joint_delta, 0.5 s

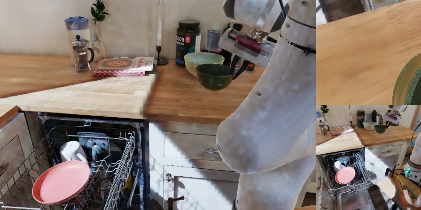R joints 17 -10 -40 -135 17 135 -129, 497 -161 111, 23 21 -95, 58 75 31, 8. Camera -340 290 459, 87 -17 -46, -19 -98 0

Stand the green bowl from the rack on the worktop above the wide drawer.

R479648465588634443348492
